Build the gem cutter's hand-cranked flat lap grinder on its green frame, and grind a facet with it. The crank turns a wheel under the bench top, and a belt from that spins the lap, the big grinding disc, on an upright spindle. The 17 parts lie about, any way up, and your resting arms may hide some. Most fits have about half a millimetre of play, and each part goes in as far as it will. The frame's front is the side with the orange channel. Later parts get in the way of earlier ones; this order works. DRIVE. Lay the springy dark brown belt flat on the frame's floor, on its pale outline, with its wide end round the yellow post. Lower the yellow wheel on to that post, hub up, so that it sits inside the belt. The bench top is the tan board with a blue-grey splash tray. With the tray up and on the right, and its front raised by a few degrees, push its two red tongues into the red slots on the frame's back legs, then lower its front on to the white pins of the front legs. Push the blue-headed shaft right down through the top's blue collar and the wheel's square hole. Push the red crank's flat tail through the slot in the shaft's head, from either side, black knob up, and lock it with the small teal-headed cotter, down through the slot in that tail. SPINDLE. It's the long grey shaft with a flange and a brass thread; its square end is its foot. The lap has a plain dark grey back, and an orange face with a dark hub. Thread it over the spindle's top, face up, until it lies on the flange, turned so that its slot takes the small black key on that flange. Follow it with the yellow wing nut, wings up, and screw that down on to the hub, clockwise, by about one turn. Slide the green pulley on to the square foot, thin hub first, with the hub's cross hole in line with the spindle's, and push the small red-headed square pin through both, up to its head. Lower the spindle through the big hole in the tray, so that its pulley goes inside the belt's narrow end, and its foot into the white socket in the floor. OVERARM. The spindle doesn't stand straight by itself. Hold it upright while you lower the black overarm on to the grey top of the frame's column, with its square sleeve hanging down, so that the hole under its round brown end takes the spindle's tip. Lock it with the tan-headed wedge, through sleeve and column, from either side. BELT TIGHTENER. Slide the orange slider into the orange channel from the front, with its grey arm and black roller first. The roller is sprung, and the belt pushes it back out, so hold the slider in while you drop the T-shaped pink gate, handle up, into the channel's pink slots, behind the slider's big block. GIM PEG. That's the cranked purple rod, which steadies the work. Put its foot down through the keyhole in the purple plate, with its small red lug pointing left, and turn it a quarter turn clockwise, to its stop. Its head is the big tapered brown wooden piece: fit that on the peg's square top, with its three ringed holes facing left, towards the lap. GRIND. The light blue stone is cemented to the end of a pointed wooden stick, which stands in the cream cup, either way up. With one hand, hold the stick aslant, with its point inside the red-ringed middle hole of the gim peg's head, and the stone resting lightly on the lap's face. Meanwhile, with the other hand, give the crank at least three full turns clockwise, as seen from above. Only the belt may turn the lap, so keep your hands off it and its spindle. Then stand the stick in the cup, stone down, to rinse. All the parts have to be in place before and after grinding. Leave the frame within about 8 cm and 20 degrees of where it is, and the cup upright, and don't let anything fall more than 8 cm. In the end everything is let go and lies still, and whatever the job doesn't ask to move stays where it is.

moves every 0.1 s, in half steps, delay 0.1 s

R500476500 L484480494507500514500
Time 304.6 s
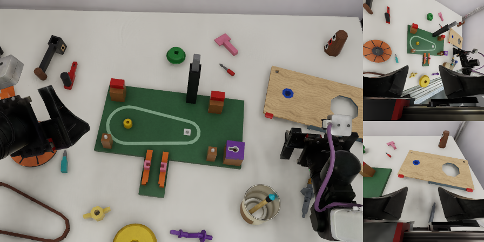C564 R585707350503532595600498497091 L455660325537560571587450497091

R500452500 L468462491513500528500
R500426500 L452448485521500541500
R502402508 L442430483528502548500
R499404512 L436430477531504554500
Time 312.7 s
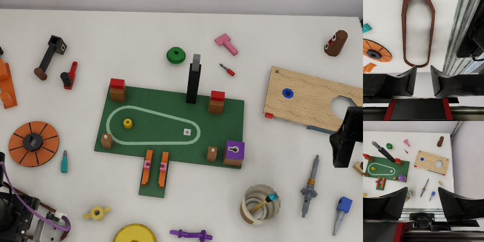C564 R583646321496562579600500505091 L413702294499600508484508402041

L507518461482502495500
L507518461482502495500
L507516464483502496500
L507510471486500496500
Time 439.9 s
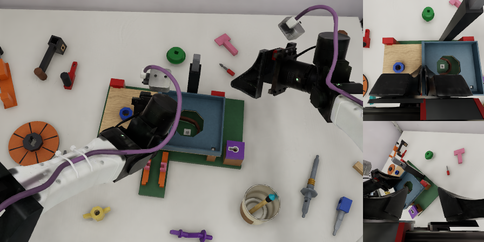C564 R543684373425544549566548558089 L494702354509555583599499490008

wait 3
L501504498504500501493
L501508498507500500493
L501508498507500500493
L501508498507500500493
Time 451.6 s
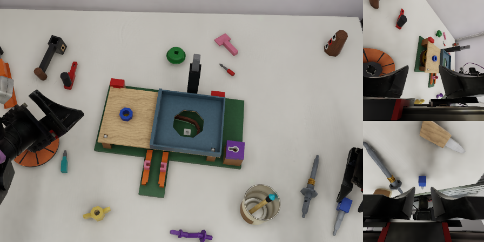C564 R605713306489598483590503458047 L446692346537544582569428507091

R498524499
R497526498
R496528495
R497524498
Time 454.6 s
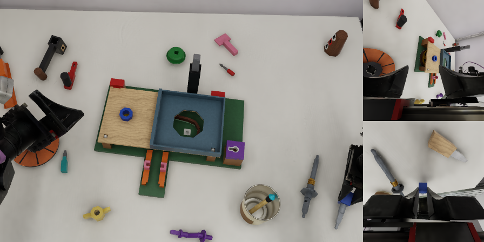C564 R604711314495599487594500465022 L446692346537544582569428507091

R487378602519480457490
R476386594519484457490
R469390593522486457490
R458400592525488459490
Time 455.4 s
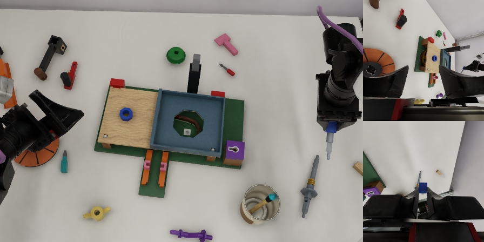C564 R588684345526595516596476488022 L446692346537544582569428507091

R480446544523502479490
R474446545525502481490
R466444547528502483490
R449438558534500482490
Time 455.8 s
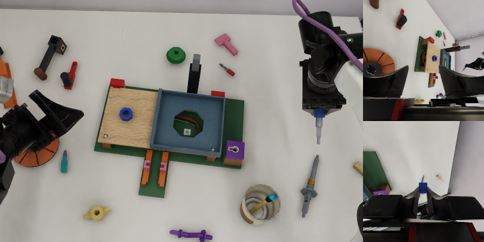C564 R582679351532592524595470489022 L446692346537544582569428507091

R459446547529500486490
R458446549532502488490
R457446550534502489490
R442438558539502488490
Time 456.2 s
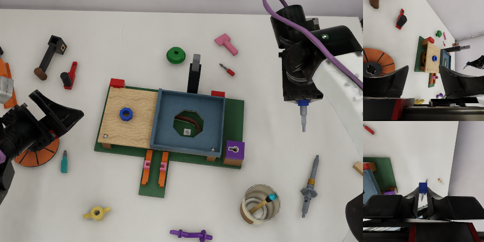C564 R574676355533588532594467492022 L446692346537544582569428507091

R451444552537502491490
R445444550538502494490
R445446550539504495490
R432440555544502496490
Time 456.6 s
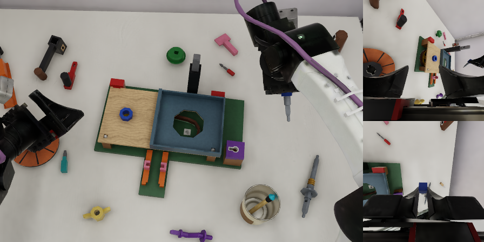C564 R564672360535583543593465493022 L446692346537544582569428507091

R445446550540504498490
R438446545540502501490
R438444543542504502490
R426440547547504502490
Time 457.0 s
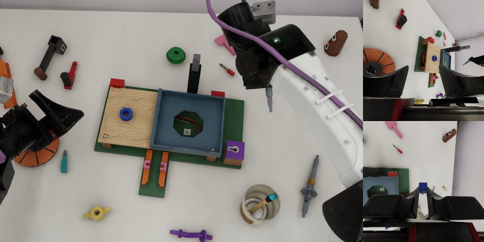C564 R553670364534578552593464494022 L446692346537544582569428507091

R439444541541504503490
R431446538540504505490
R432446537542506506490
R420442538545506508490
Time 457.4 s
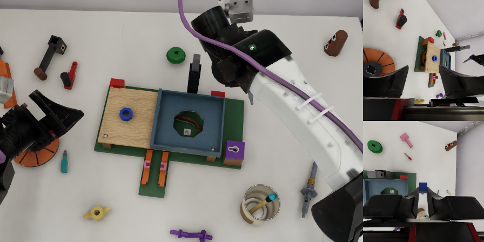C564 R542669367531573561593465494022 L446692346537544582569428507091

R436446532540506508490
R430448525541506511490
R430448525542506513490
R418446525543506514490
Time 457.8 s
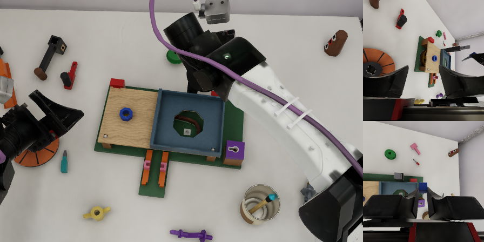C564 R531668368528567569594467494022 L446692346537544582569428507091

R431450524539506514490
R427452519538506516490
R427452516539508517490
R418450515542508521490
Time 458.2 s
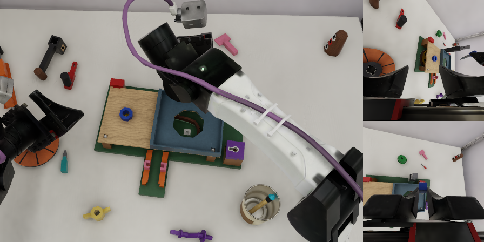C564 R519668368524561576595469494022 L446692346537544582569428507091

R431452514538508518490
R430456508537506520490
R429456506538508523490
R420458504539508524490
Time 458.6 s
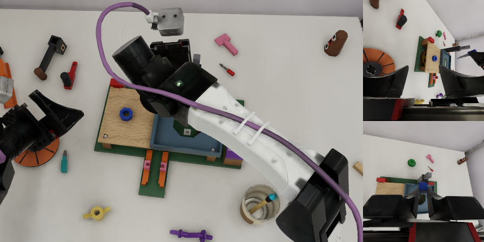C564 R509668367519555581596474495022 L446692346537544582569428507091

R436468503533508519490
R432478498532508521490
R433480496530508523490
R426480492534510525490
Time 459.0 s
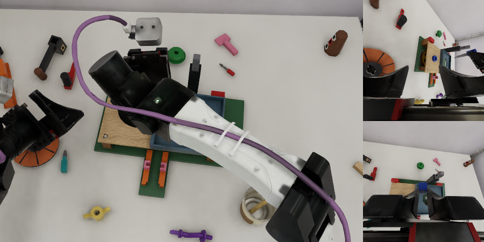C564 R496669365514548587598480495022 L446692346537544582569428507091

R441484492529508522490
R440498486527508521490
R446502488526508522490
R447498489527510525490
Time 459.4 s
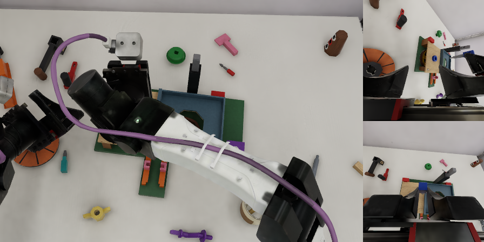C564 R486672362509542590599486496022 L446692346537544582569428507091

R448498487525510524490
R464488493522510522490
R478490500519510518490
R492492504516512516490
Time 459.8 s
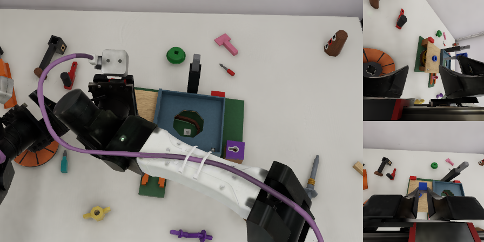C564 R479676359506538592600491497022 L446692346537544582569428507091

R496496507514512514490
R495496504514510514490
R493498503513510513490
R494496501513510513490
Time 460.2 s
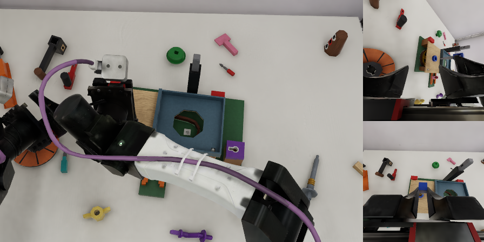C564 R478680359506537593600492496022 L446692346537544582569428507091

R492490502513510513490
R494490501513510513490
R496490502512510511490
R499488502512508511490
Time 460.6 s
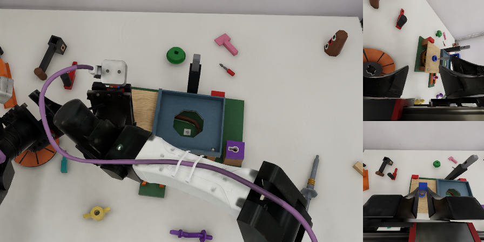C564 R477681359506536593600494496022 L446692346537544582569428507091

R499484504511508509490
R501480503511508509490
R499472504511508509490
R499472504511508509490
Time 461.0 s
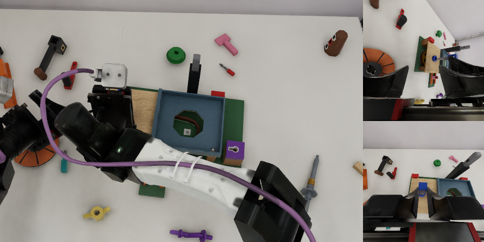C564 R477683359506536593600494496022 L446692346537544582569428507091

R501474503511508509490
R501478503507506507490
R499484502506504506490
R500490500
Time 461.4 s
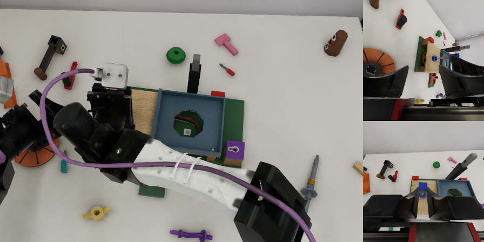C564 R477681359508532594600497493022 L446692346537544582569428507091

R499492502
R500494500
R498496499
R500496500
